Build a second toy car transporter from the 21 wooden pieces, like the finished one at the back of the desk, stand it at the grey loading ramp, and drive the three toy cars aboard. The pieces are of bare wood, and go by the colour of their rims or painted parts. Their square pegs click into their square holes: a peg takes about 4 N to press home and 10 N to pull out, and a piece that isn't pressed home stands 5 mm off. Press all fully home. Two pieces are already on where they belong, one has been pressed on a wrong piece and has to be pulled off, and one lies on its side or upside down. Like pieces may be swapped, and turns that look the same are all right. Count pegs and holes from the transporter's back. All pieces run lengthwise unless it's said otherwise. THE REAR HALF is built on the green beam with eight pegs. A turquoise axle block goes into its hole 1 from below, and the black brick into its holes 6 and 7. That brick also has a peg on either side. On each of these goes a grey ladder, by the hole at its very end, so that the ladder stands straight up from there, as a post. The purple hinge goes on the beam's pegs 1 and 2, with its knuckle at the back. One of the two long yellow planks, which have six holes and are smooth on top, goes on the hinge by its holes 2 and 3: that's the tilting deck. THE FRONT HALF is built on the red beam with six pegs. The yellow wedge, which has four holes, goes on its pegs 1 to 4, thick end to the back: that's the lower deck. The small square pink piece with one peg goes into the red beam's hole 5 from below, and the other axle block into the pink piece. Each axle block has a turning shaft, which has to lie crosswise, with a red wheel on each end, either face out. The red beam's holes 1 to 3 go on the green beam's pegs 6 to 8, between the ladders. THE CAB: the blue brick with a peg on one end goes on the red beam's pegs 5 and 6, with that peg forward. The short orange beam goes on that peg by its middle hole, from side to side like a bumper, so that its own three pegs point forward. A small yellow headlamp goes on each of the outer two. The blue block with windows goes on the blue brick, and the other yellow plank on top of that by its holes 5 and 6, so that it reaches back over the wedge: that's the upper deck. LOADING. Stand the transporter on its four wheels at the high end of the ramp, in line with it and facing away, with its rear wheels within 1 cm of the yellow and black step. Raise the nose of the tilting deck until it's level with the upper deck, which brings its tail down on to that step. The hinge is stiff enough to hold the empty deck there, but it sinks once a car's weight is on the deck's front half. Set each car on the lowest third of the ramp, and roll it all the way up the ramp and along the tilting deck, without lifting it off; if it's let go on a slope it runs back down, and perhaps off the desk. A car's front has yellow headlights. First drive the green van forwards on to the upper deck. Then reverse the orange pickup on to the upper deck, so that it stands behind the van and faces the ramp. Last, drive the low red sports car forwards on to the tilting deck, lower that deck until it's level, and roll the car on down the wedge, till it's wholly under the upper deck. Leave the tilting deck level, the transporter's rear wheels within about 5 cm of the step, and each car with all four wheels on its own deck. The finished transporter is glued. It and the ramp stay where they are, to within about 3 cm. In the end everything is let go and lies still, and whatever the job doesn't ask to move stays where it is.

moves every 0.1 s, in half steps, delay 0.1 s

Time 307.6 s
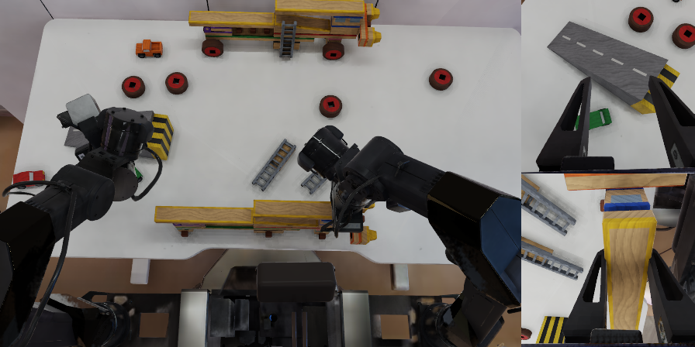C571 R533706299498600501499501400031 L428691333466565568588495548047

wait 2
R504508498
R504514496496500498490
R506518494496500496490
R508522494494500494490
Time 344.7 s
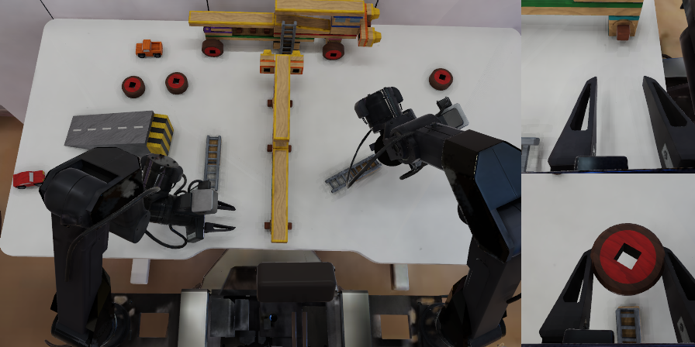C571 R579710341555571544544521412051 L484730301585552500501499400038

L504514490500504496500
L504508492
L502504494
L500500496
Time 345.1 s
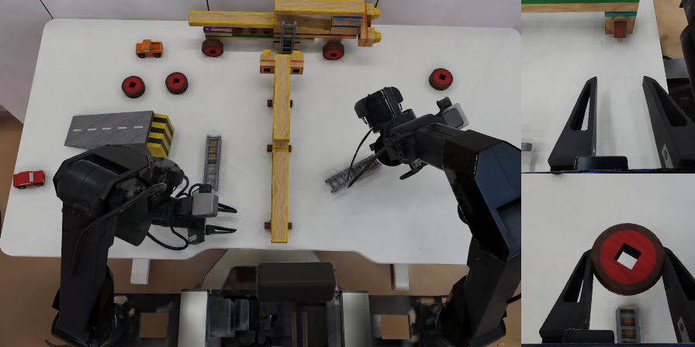C571 R579710341555571544544521412051 L485732301586550499499500400038

L500500494
L500500494
L500500496
hold
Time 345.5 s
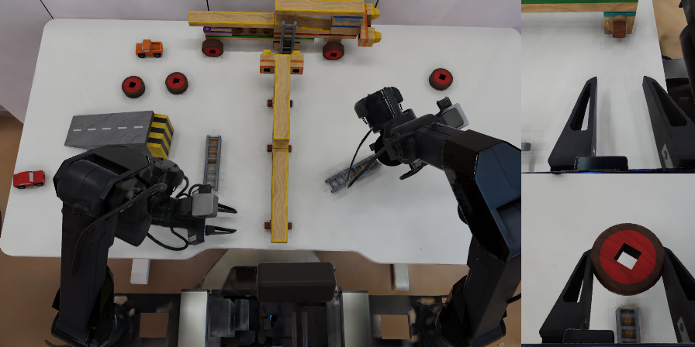C571 R579710341555571544544521412051 L485732300586550499499500400038

hold
L526508499498502502500
L548516500494500502500
L540514500
L534512498
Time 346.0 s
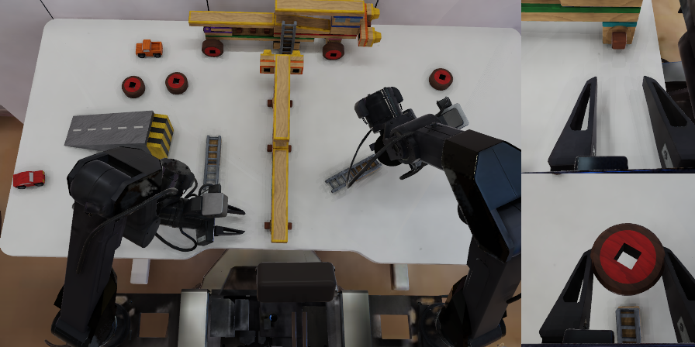C571 R579710341555571544544521412051 L490733300586551497499497400038

L532510501
L536510500498502500500
L530510499
L522508501
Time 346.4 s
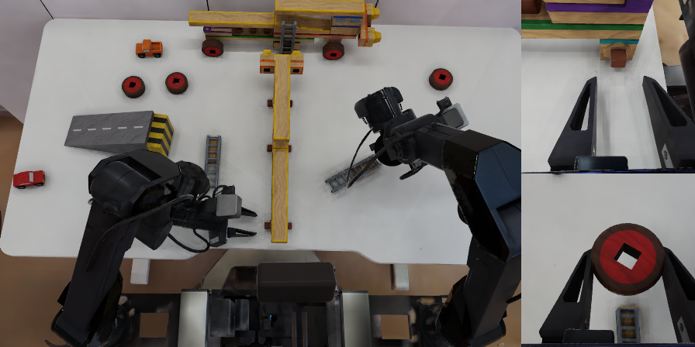C571 R579710341555571544544521412051 L496735300586551496499495400038

L518506501
L516506503
L516504503
L514504503
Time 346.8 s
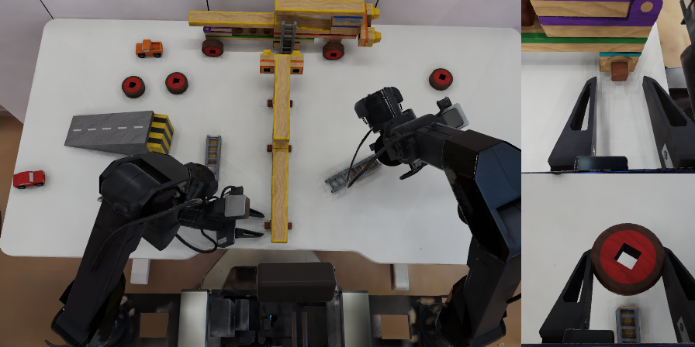C571 R579710341555571544544521412051 L499736299586551496498495400038

L512504503
L512504503
L508502502500500500462
L504500502500500500462
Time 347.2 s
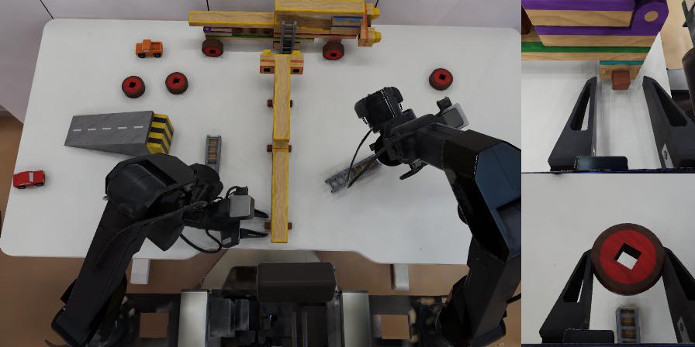C571 R579710341555571544544521412051 L501737299586551496498495400031

L502500504500500500477
L502500502502500500488
L502500502502498500488
L500500502500498500488
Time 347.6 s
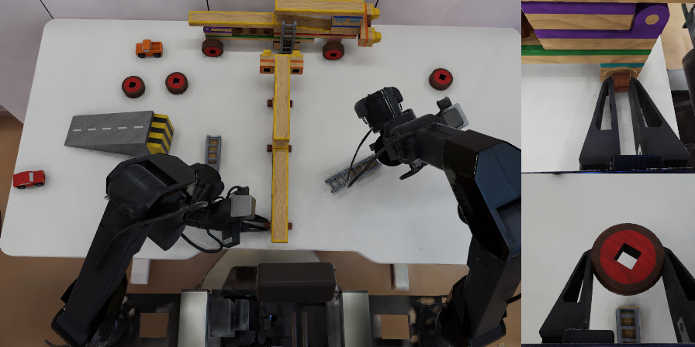C571 R579710341555571544544521412051 L502737299586551496498495400013

hold
hold
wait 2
R481508485505500514490 L498488500
R461518472511500529490 L496474502498500500490
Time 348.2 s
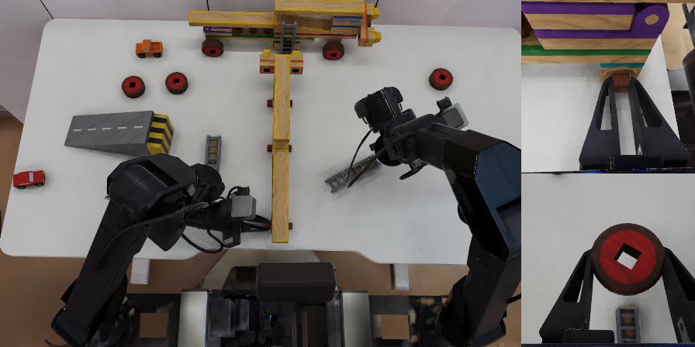C571 R579710341554572545543522413051 L502736299586551496498495400013

R450520460511498533490 L496466502
R446520458511496533490 L498460504498502496490
R444522455510494535490 L502472502
R446522454508494536490 L506484502
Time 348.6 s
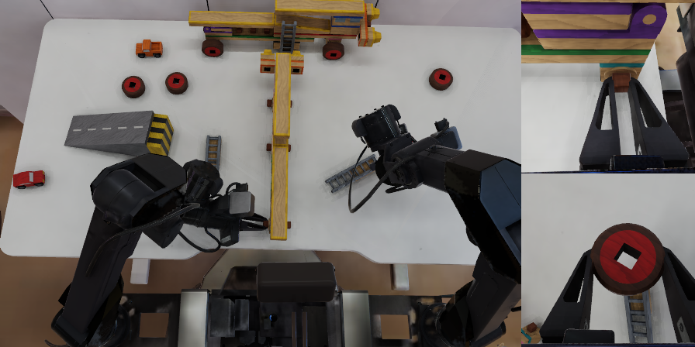C571 R570714334536578551536539415051 L501733299585552495499492400013

R446522454506494534490 L508492500
R446522456506494534490 L510492502
R444524453504494536490 L510492502
R446524452502494536490 L508494502
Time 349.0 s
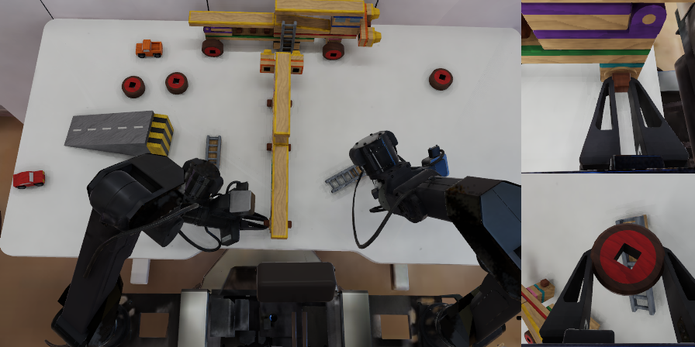C571 R559718327514582556526552418051 L501732299585552494499492400013

R446524454500492536490 L506494502
R446524454498492536490 L506494502
R446526452496492534490 L506492502
R446526452494492534490 L506492502
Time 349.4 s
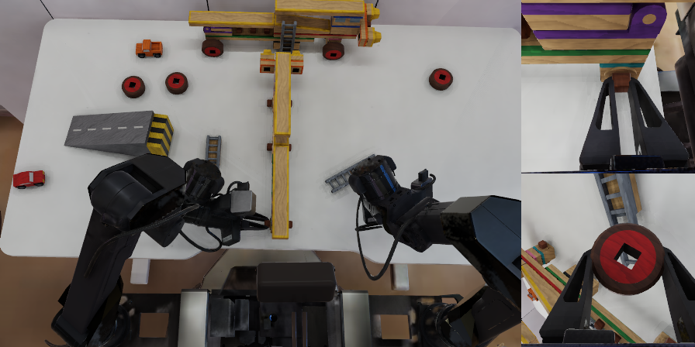C571 R548723318490582557514558419051 L501732299585552495499492400013

R444526451492490534490 L506494502
R446528450492490534490 L504494502
R446530450491488532490 L504496502
R450532450489488530490 L502496502
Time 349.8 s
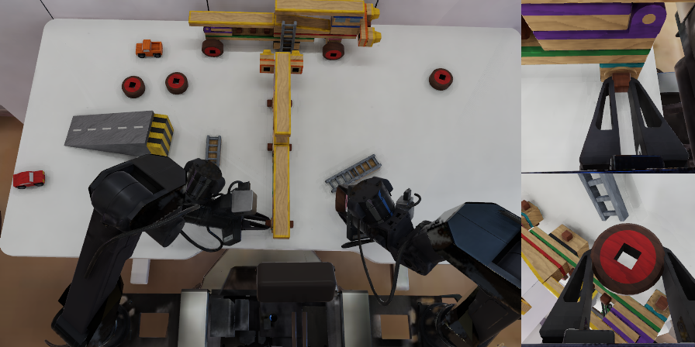C571 R537726310466577553503558418051 L502732299586551495499492400013

R469524467491492518490 L502496502
R475522471491492512490
R471516473491494514490
R471516473491492514490
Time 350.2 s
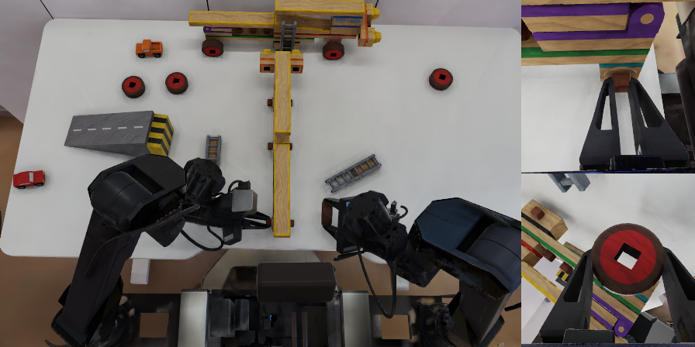C571 R530729305452574547499553416051 L502731300586551495499492400013

R477518475494492510490
R487512483496496506490
R489510487
R486506493
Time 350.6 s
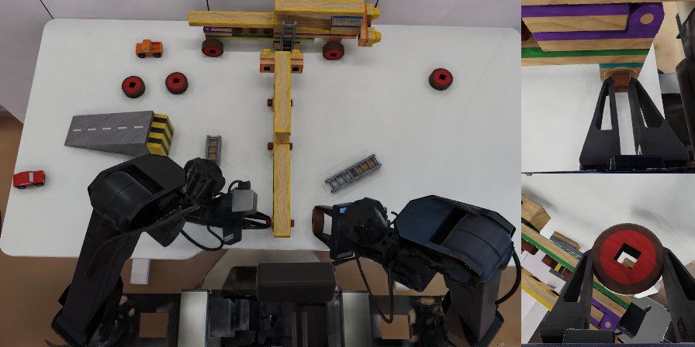C571 R526731301446572543498550414051 L502731300586551495499492400013

R482504495
R480504495498498502490
R482504493
R484504495
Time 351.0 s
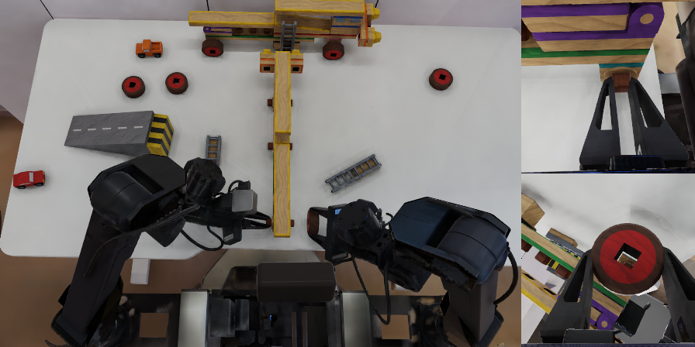C571 R523731301444571542498550413051 L502731300586551495498492400013

R488504495
R494504498
R498504498
R498504498
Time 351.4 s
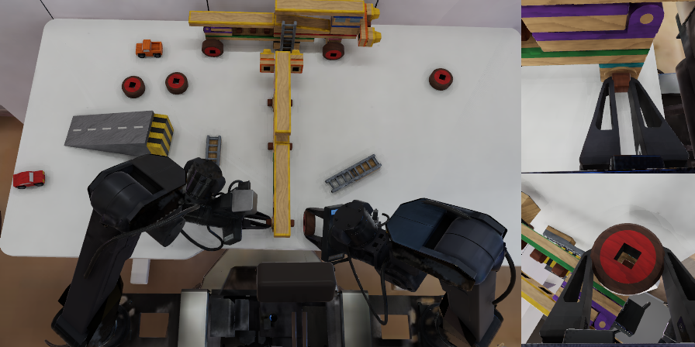C571 R522731300444571542498549413051 L502731300586551495498492400013

R498504498
R498504498
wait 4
R490498500
R480496499504500498490
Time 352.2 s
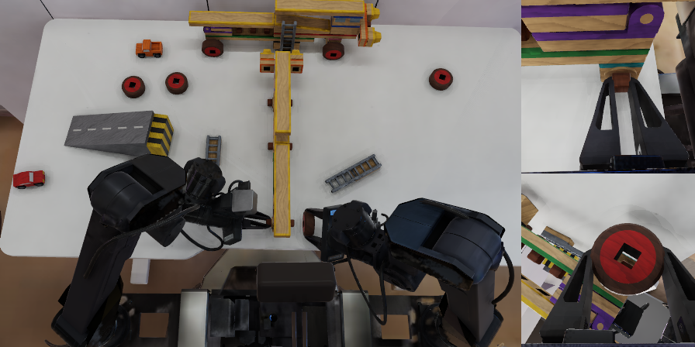C571 R521732300444572542498549413051 L502731300586551495498492400013

R476494499
R478496497
R488498499
R488498499
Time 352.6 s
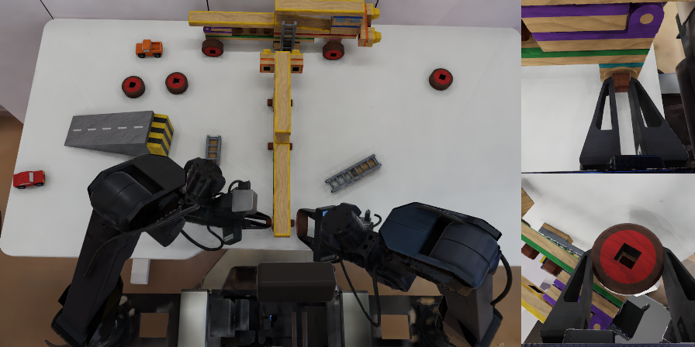C571 R518731300445572543499551414051 L502731300586551495498492400013

R488500499
R484500499
R484500499
R484498499
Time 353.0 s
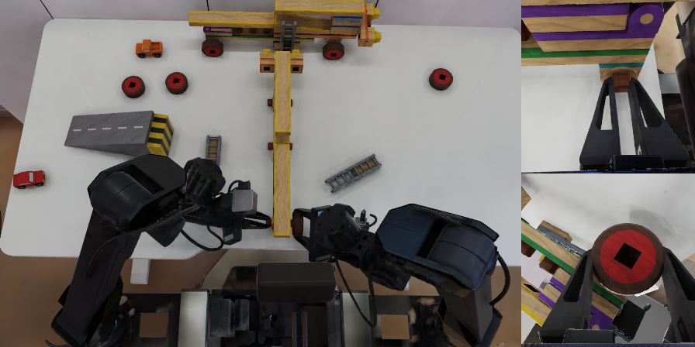C571 R515732300445572543498551414051 L502731300586551495498492400013

R490498500
R494498502
R494496502
R494496500
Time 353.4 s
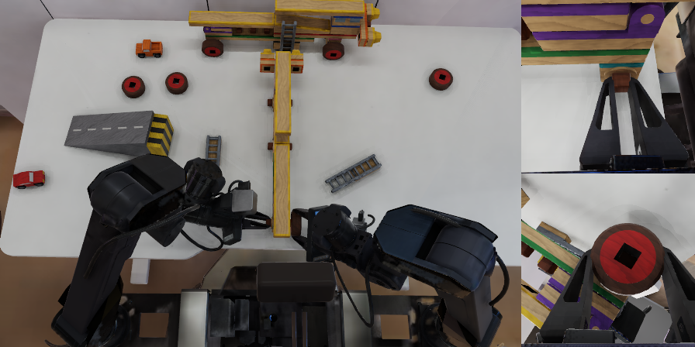C571 R515732300446572543499551414051 L502731300586551495499492400013

R494496500
R494496500
R496496500
R496498500
R496498500
R496498500
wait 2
R490494502 L502498500502500498490
R482492501502498504490 L506496498
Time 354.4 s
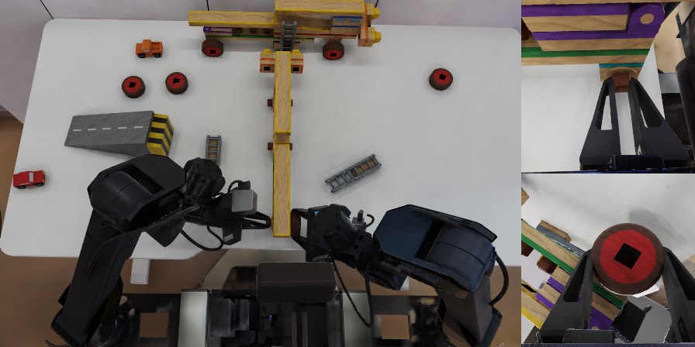C571 R514732300446572543499551414051 L502731300586551495499492400013

R478490501502498510490 L508494498502502498490
R476488501503496514490 L508494498504504496490
R478486501502500506490 L510492498
R480486501502504498490 L510490498
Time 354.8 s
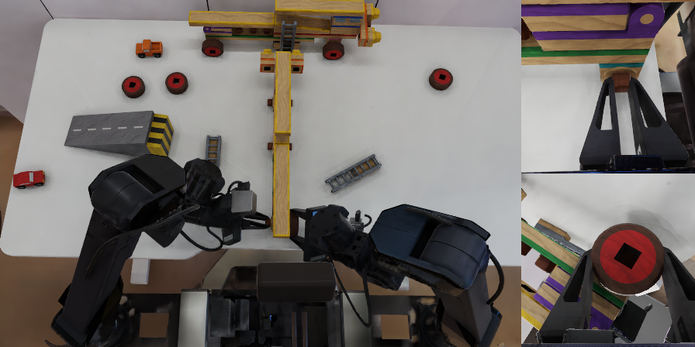C571 R513732300445571543498551414051 L502732300586551495499493400013

R480482501504496500490 L510488498502502496490
R480484501504488506490 L510488498
R480484501502490510490 L510488498504504496490
R480484501501498512490 L510488498504504496490
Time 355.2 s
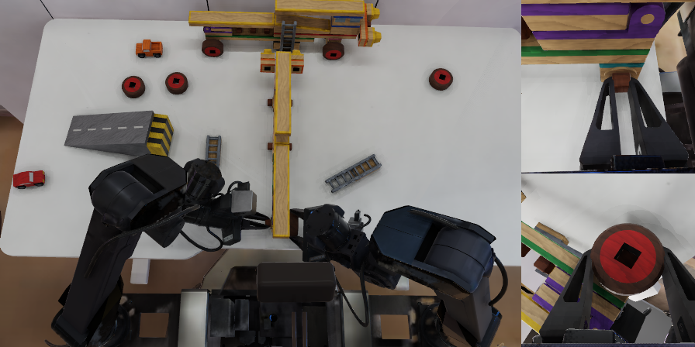C571 R513732300447573543500551414051 L502732300586551495499493400013

R480484501502498510490 L510490498
R480486501504498508490 L512490499
R480486499504496508490 L512490499
R480484501504496508490 L512490499
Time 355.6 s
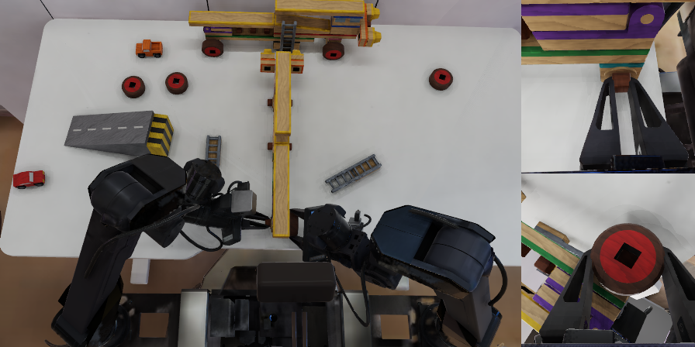C571 R513732300447573543499550414051 L502732300586551495499493400013

R490490500502498506490 L508492500502502496490
R496492500502498504490 L508494500
R500496500500498502490 L506496500500502498490
R502498500 L504498500
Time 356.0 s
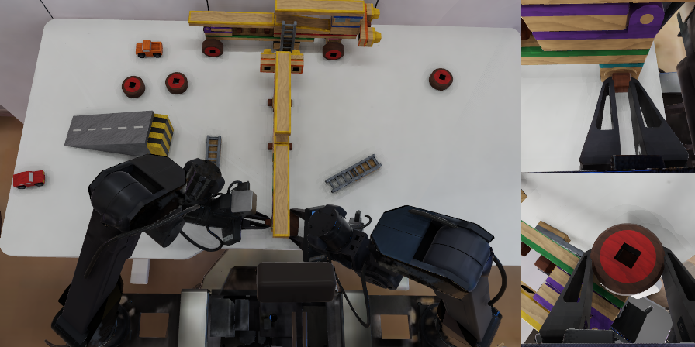C571 R513732300446572544498551414051 L502732300586551495499493400013

R508498500500500500490 L500498500
R512500501 L496500500500500500490
R512500501 L496500500
R514504501 L492502500
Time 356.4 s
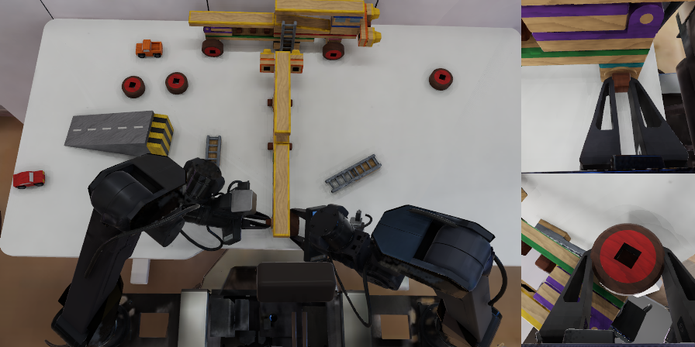C571 R513732300445572543499551414051 L502731300586551495498493400013

R516504501498502496490 L490504500
R514504499 L492504498
R514506501 L492504498
R514506501 L492506498
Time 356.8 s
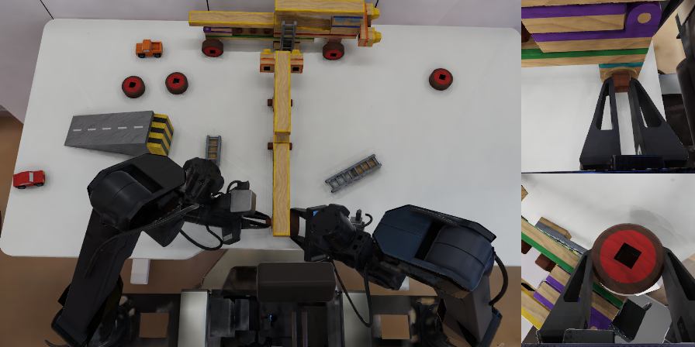C571 R513731300445571543499551414051 L502731300587550495498494400013

R514506501 L494506498
R514506499 L494506498
R514506499 L494506498
R514506501 L494506498
R512506501 L494506500
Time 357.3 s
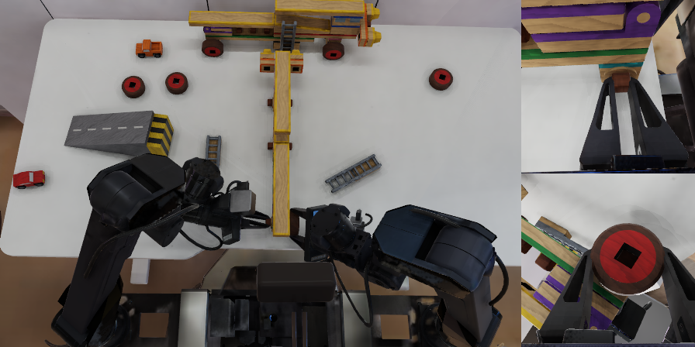C571 R513731300444571543499551414051 L502731300587550495497494400013

R512506499 L496504500
R512506499 L496504500
R510506498 L496506500
R510508498 L496506500
R510508498 L496504500
R510508498 L496504500
R510508498 L496504500
R510508498 L496504500
R510508498 L496504500
R504506500 L502504498
R498504500500502498490 L508502498
L508502498500500502517
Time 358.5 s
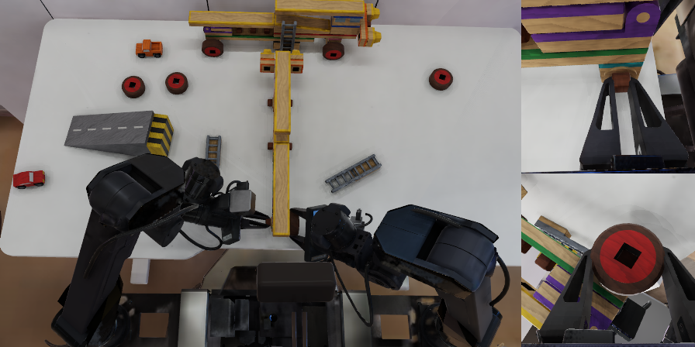C571 R513731300444571543499551414051 L502730300587550495497494400013

L506502498500500500517
R496498500 L504500500502500500514
R488494501 L506498500
R490494502 L506498500
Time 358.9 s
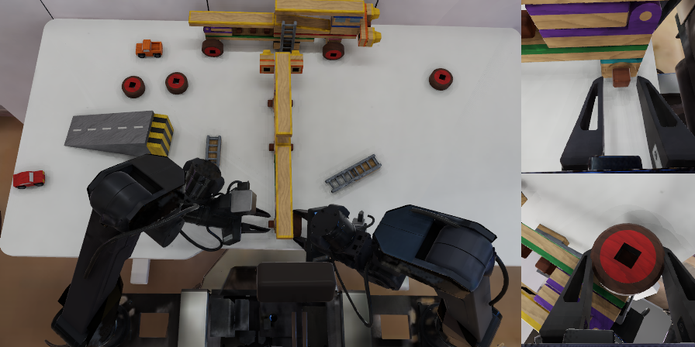C571 R515733300447573543499550413051 L502731300586551495498493400028

R492494502 L506498500
R494496502 L504498500
R496496502 L478484501500500500509
R496498502 L452468504500500500509
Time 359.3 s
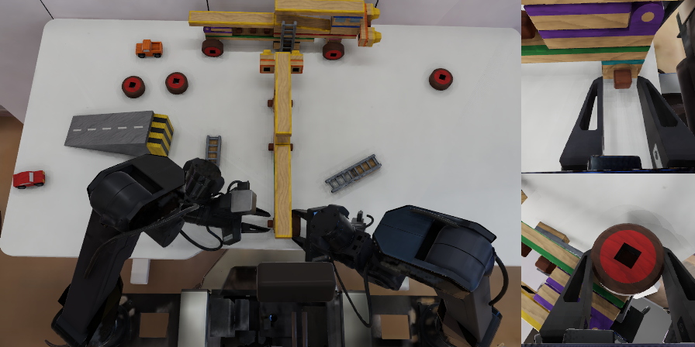C571 R514732300446573543499550414051 L502731300586551495498493400030

L460470506500498498505
L461472526498488502512
L454474536496482510512
L458468542498482508507
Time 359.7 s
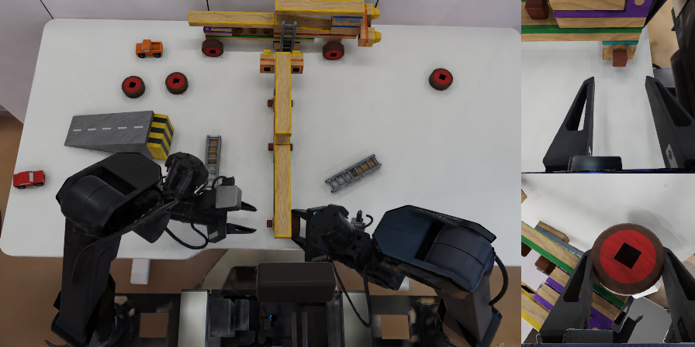C571 R514732300446573543499550414051 L493727301585553496502490400045

L468466555500476508510
L465474563495470512509
L476480545498480508505
L478482545498478508510
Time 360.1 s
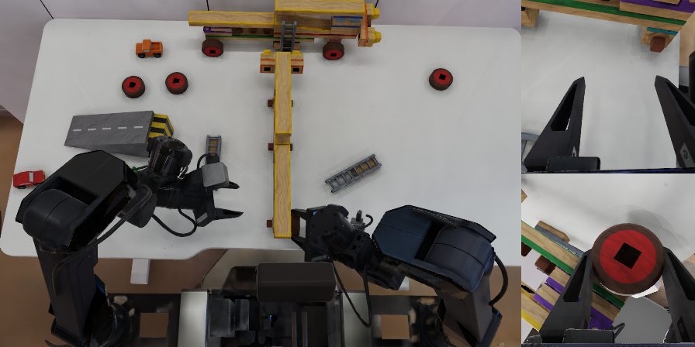C571 R514732300446572543499550414051 L486722311580559508518489402057

L474486555493470512510
L467482569495464512514
L467480571497464512509
L467482569498464510505
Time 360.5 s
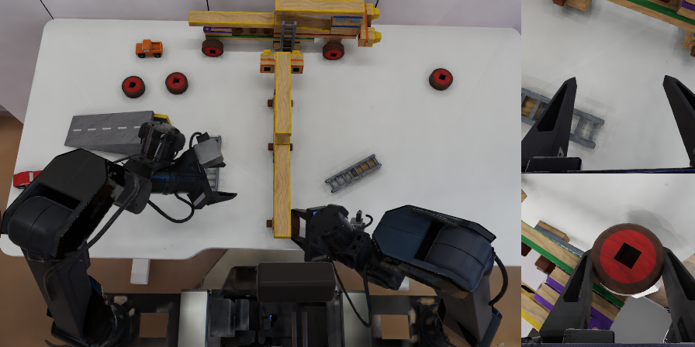C571 R514732300446572543499551414051 L481720321572567521539487409072

L469482569498464510500
L467484569498464510500
L467486569498464508500
L467488569498464508500
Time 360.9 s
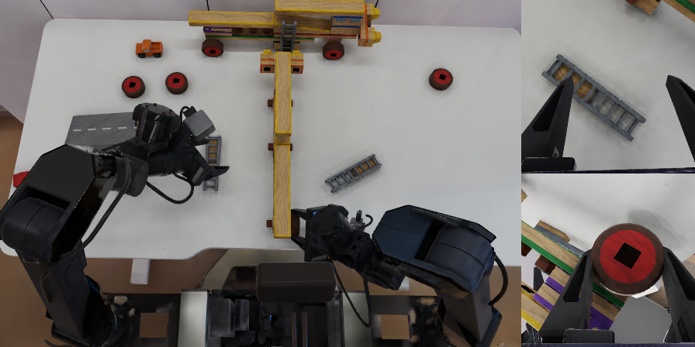C571 R514732300446572543499551414051 L474718334559572536562488423075

L467492567498464508500
L467494567498462508500
L467496567498462508500
L467496567500464506500
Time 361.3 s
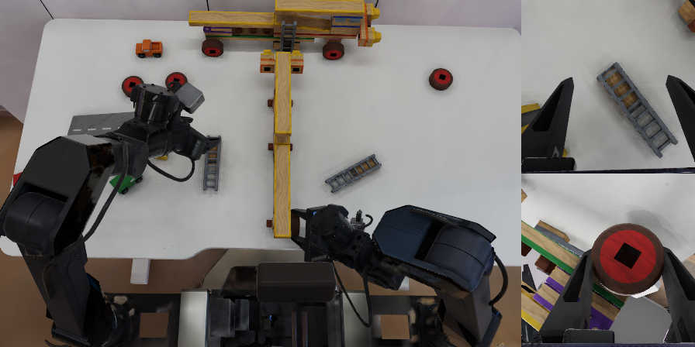C571 R514732300446572543499551414051 L468716347543576548581491442075

L467498565500464506500
L467500565500462506500
L467500565502462504500
L467502567504464504500
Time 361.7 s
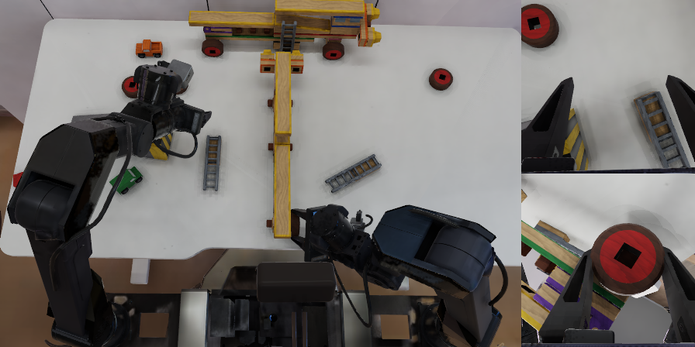C571 R514732300446572543499551414051 L461715359526578558594495466075

L465504565504464504500
L467506565504462504500
L467506563504464504500
L480506541502480502500
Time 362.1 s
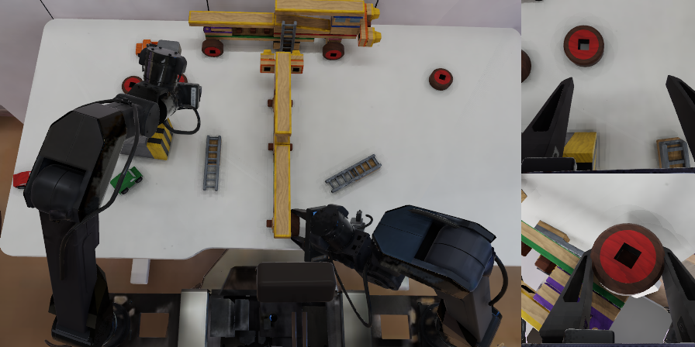C571 R514732300446572543499551414051 L455716372507576564600498492075

L482506535502482502500
L480506535502478502500
L482506537504480502500
L485508527502486502500
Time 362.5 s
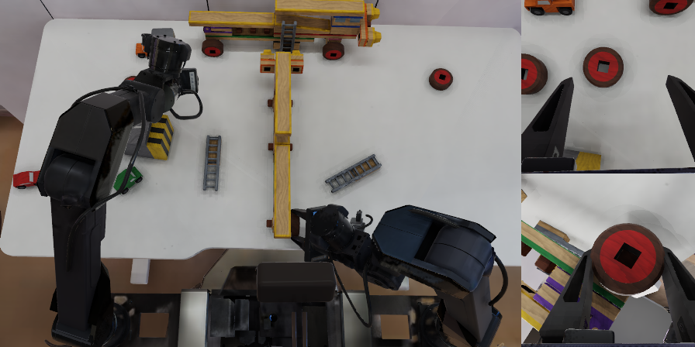C571 R514732300446572543499551414051 L451716379496575566600500506075

L487510519502488500500
L489512516502490500500
L491514512500494500500
L493514512500494500500
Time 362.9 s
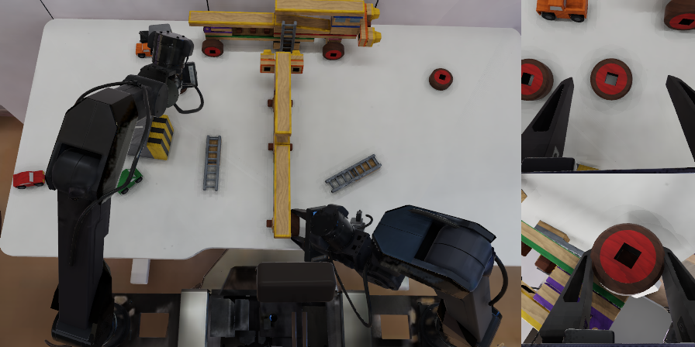C571 R514732300446572543499551414051 L449718382491574567599500513075

L491512512502494500500
L491512512502494502500
L494512510
L496508506
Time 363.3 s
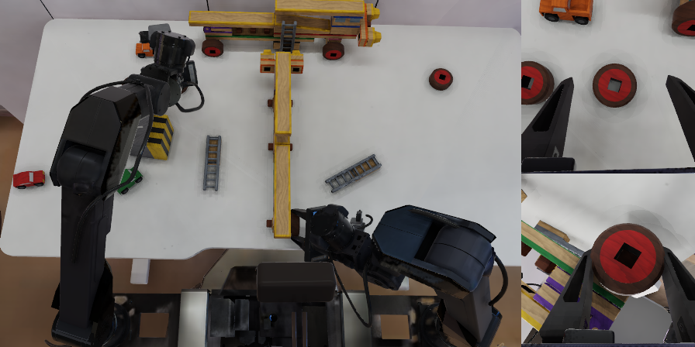C571 R514732300446572543499551414051 L448720384488573567599501517075

L498504502
L496500502
L496500502
L498500502
hold
L498526502500494500500
L498550504500490500500
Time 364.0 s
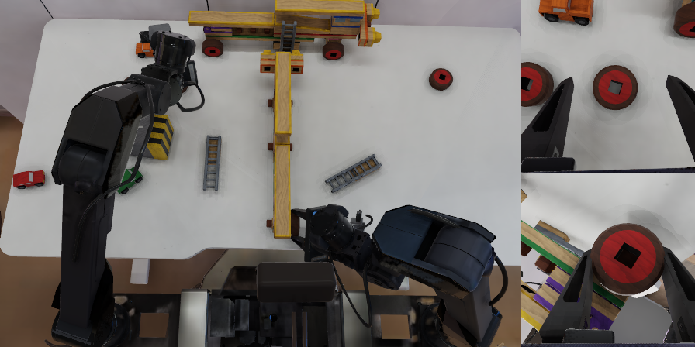C571 R514732300446572543499551414051 L448721385487573567598500518075

L500548500
L500546496
L502538498
L502536500500498500500
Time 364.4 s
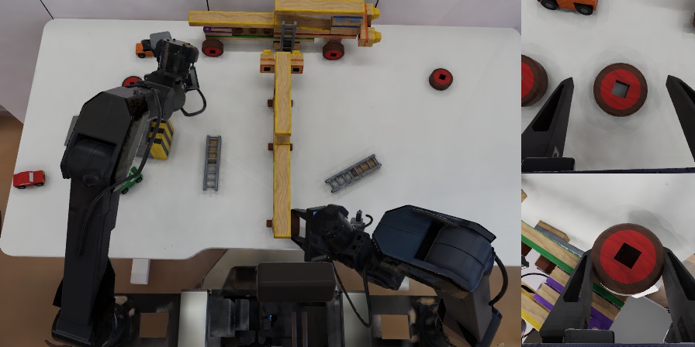C571 R514732300446572543499551414051 L447728386485573567598500522075

L502538496
L502528496
L504520496
L504518498
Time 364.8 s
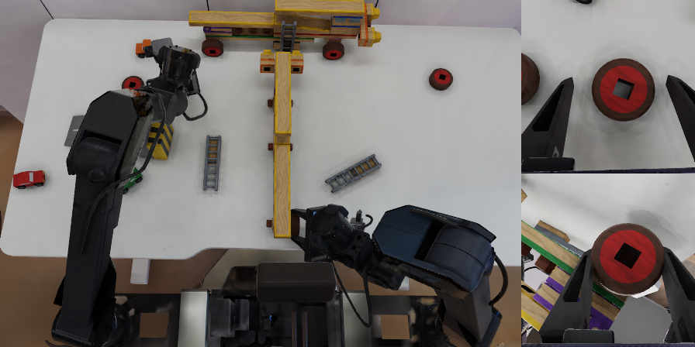C571 R514732300446572543499551414051 L447734386484573566597500523075

L504520498
L504520496
L504516496
L504514496
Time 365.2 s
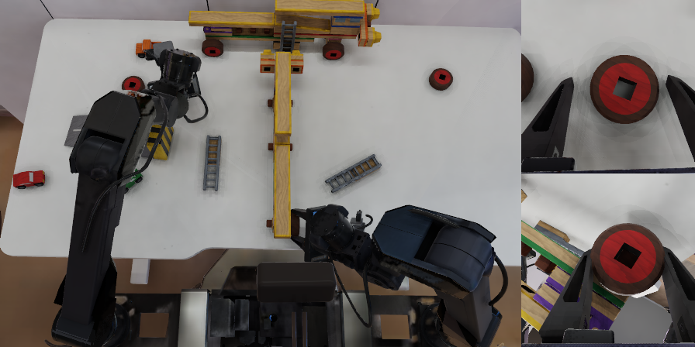C571 R514732300446572543499551414051 L447737386484573566597500523075

L504510498498500500460
L504508496498500500460
L504504498498500500460
L504502498500500500460
